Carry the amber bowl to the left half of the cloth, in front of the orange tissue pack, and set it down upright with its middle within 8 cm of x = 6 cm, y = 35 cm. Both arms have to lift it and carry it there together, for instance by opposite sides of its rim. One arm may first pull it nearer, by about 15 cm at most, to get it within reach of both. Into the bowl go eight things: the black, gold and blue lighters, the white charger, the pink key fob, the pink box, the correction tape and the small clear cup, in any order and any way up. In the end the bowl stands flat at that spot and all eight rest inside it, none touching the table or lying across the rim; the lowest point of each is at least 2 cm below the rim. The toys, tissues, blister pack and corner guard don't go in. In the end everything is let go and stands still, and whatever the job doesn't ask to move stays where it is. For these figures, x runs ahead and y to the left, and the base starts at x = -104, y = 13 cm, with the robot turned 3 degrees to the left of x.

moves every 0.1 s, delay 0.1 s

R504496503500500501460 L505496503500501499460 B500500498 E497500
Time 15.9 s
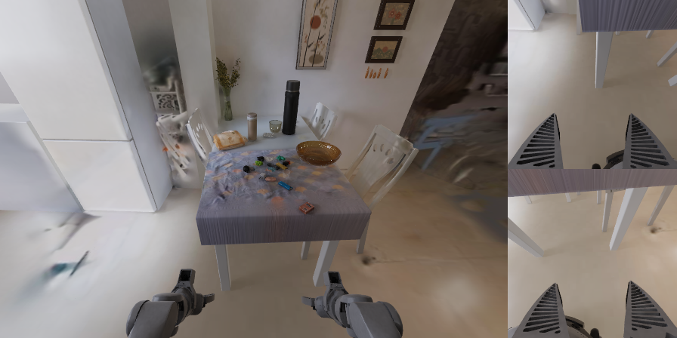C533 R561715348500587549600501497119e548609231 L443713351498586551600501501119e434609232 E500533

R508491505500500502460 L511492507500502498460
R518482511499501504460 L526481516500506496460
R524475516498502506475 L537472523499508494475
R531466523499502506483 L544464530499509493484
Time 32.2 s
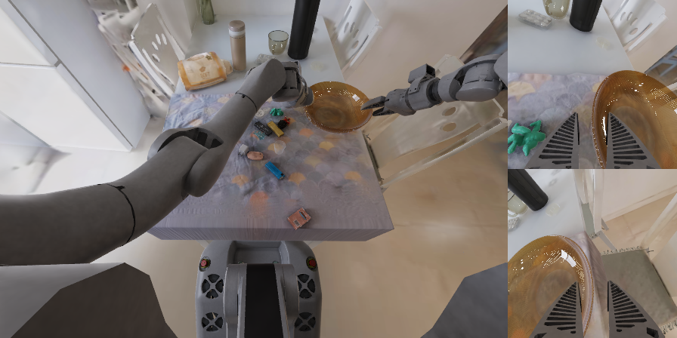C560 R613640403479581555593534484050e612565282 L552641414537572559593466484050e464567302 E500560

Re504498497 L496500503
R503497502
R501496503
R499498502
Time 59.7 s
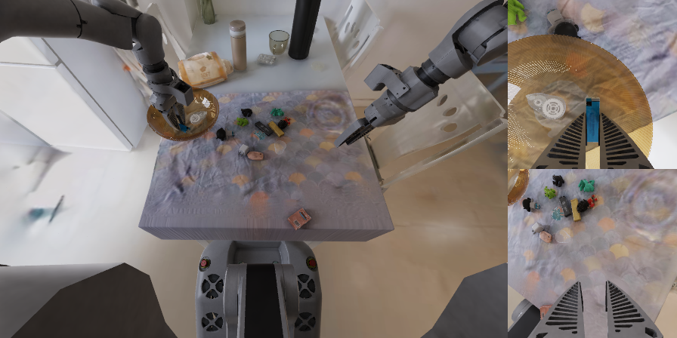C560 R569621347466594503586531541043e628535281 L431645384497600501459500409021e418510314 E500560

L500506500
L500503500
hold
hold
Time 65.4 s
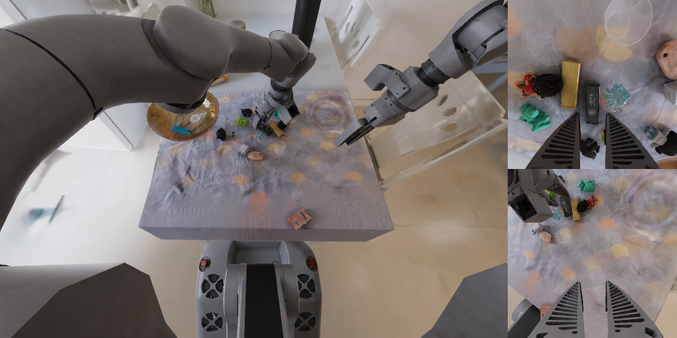C560 R569621347466594503586531541043e628535281 L507651394477594524427499432044e485527312 E500560

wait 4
L500500501501500500495
L500500501501500500495
L499500500500500500490
L499500500500500500490
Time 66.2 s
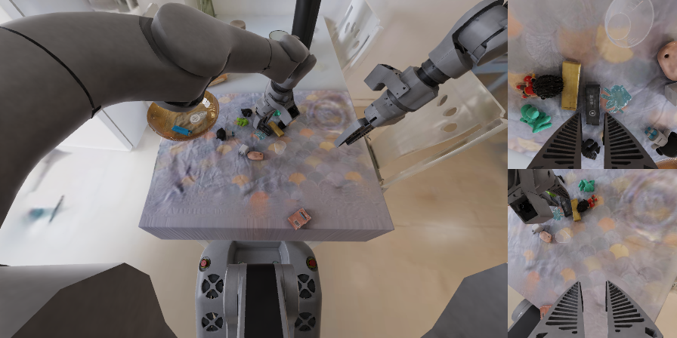C560 R569621347466594503586531541043e628535281 L507651394477594525427500432037e484526313 E500560

L500500500500500500490
L500499500500500500490
L500499500500500500490
L500500500500500500490
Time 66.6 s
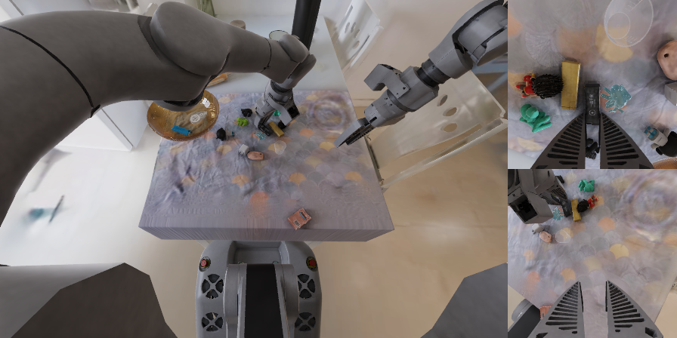C560 R569621347466594503586531541043e628535281 L507651394477594525427500432022e484526313 E500560

L500500500500499500495
L500500500500499500495
L502494499499500500495
L504487499499500500505
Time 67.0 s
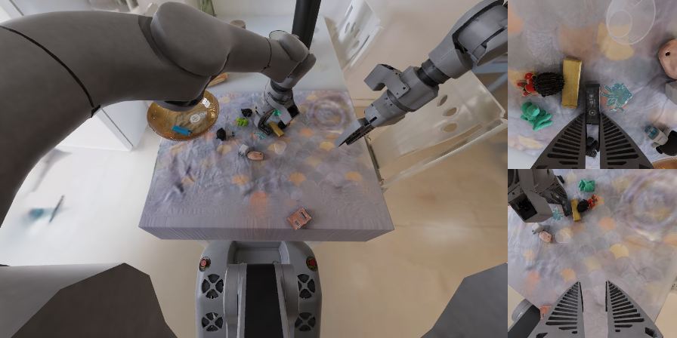C560 R569621347466594503586531541043e628535281 L507651394477594525427500432022e484525313 E500560

L500468501
L493453501500498500500
L466451505500493500500
L446459505500490499500
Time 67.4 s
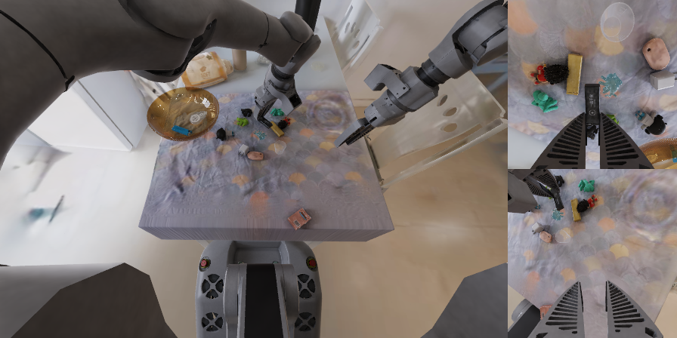C560 R569621347466594503586531541043e628535281 L505638394476594524428499431022e478515316 E500560

L431469505500486499500
L427476505500484500500
L426480504500483500500
L426481501500483500500
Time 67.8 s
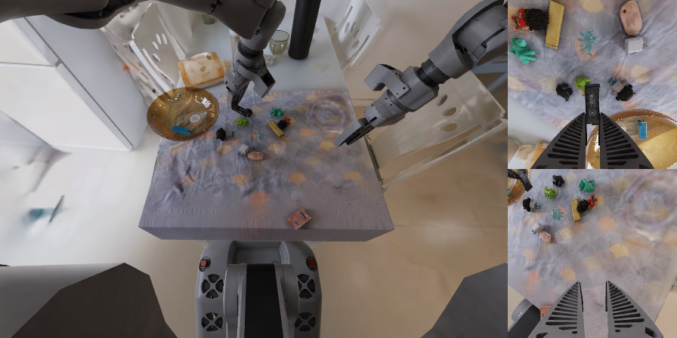C560 R569621347466594503586531541043e628535281 L479627396472594520441500419022e460503320 E500560

L427493501500484499500
L429505501500484499500e472497499
L446530500499488499500e488516503
L465545503500492500500
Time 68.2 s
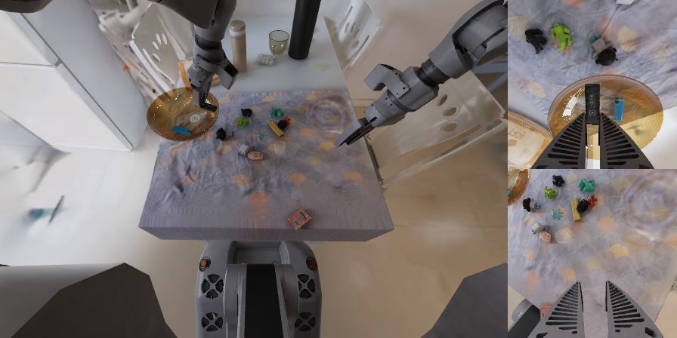C560 R569621347466594503586531541043e628535281 L450627397468594514460500408022e447500320 E500560

L481547497499495500500
L489539495499497499500
L496524497
L498515497
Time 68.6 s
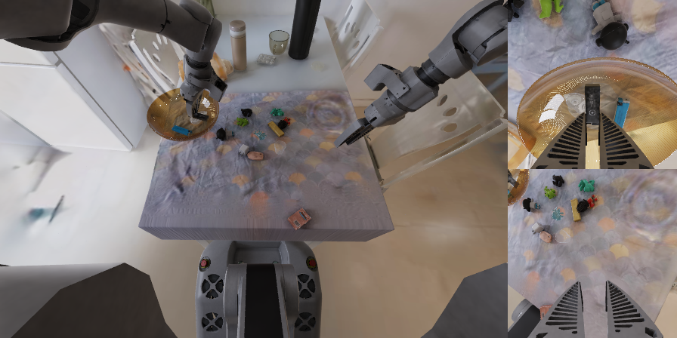C560 R569621347466594503586531541043e628535281 L442641398468594513466501406022e447510322 E500560

L500507498
L501503499
hold
hold
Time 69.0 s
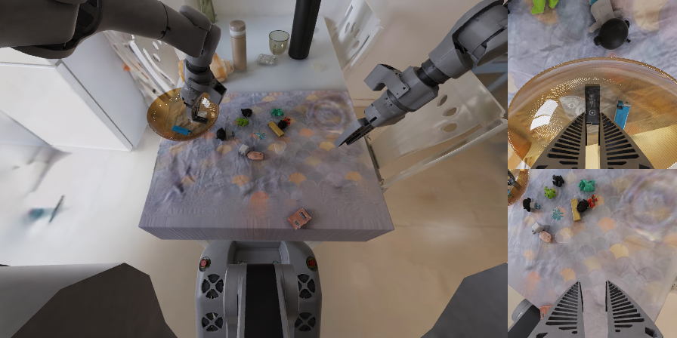C560 R569621347466594503586531541043e628535281 L441644397468594512466501406022e447512322 E500560

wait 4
L501501499499500500533
L500500500499500500533
L500500499500500500521
hold
